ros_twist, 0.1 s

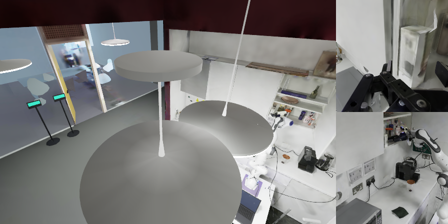R 590 96 742, 68 71 -17, 72 -69 0, 73. Camera -2002 22 2045, 65 54 -53, 64 -77 0

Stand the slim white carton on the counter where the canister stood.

twist: {linear: {x: 0.050, y: 0.052, z: -0.005}, angular: {x: 0.00, y: 0.00, z: 0.00}}
gripper: {position: 0.074}
